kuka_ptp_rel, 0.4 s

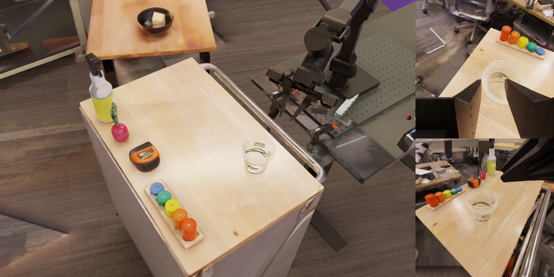R joints 24 99 97 -36 1 -8, 458 202 217, 72 31 -62, 47 -87 11, 25. Camera 984 669 920, -34 -55 -76, -85 52 0

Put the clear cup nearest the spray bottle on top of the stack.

END
